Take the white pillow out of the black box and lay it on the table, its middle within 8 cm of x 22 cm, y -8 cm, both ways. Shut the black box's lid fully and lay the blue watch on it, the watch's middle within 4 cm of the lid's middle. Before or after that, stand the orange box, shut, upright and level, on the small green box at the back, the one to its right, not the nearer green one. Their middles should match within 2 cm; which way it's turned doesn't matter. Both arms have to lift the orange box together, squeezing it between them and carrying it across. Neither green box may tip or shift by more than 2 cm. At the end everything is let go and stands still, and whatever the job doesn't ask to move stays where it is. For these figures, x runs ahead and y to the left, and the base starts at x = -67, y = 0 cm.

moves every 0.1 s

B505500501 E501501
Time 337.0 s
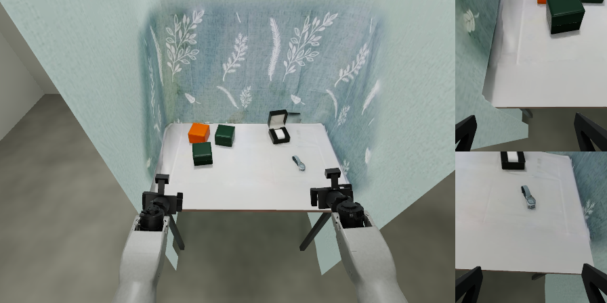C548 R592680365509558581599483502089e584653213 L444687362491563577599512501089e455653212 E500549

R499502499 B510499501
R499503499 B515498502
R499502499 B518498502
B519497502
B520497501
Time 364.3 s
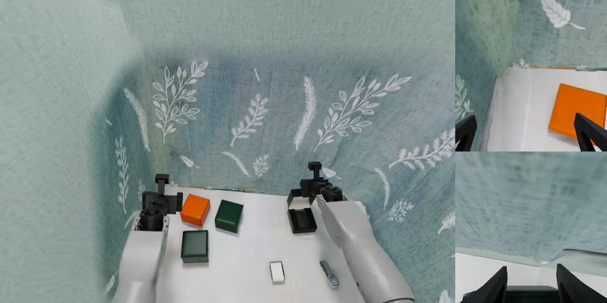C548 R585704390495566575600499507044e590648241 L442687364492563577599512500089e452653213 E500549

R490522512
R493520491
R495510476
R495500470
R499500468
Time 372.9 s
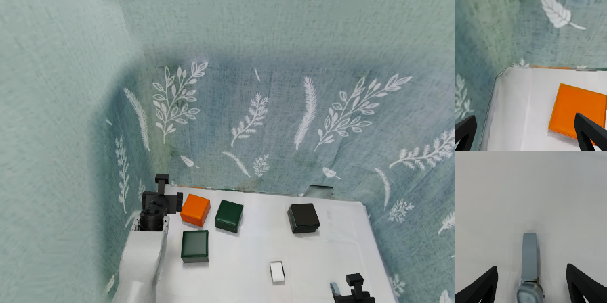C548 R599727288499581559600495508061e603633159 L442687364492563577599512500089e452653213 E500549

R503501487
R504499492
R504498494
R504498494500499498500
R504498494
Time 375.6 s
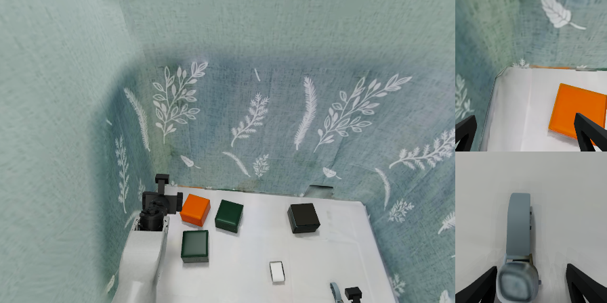C548 R602740282501581559599491510061e603634161 L442687364492563577599512500089e452653213 E500549

R494503500
R494502500
R494502500
R495502499
R494502500
R496501500
R498501500
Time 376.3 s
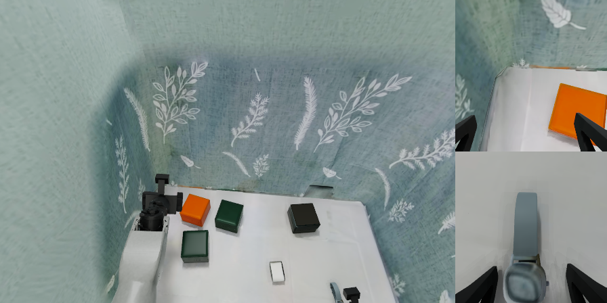C548 R601741282500581559599493509061e603634161 L442687364492563577599512500089e452653213 E500549

hold
hold
R500500500500500500495
R500500500500500500495
R500500500500500500490
R500500500500500500490
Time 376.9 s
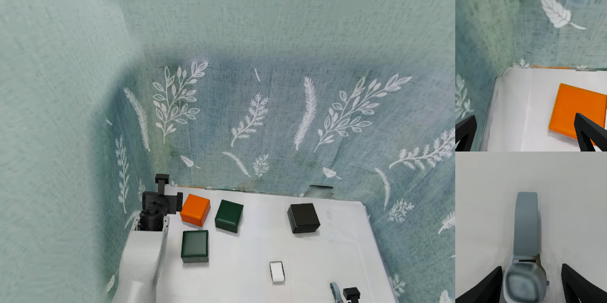C548 R601741282500581559599493509050e602634161 L442687364492563577599512500089e452653213 E500549

R500500500500500500490
R500500500500500500490
R500500500500500500490
R500500500500500500490
R500500500500500500490
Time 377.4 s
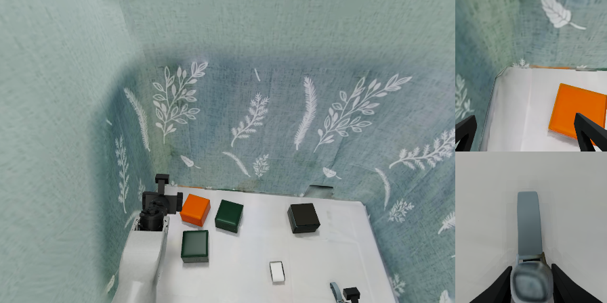C548 R601741282500581559599493509034e602634161 L442687364492563577599512500089e452653213 E500549

R500500500500500500490
R500500500500500500495
R500500500500500500495
R500500500500500500495
R500500500500500500505
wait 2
R500493500
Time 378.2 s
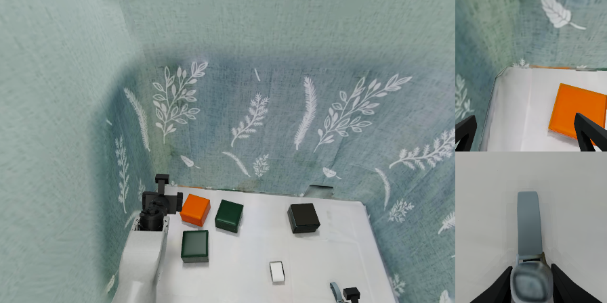C548 R601741282500581559599493510034e602634161 L442687364492563577599512500089e452653213 E500549

R500487500
R500477501
R501473499
R502467498
R502463498
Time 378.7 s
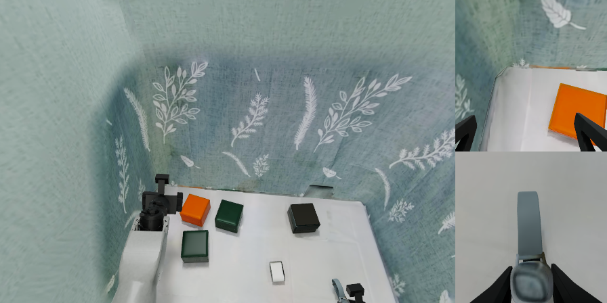C548 R599728282500581559599494509034e603631156 L442687364492563577599512500089e452653213 E500549

R504460499
R503460499
R502477499
R502492499
R503501498
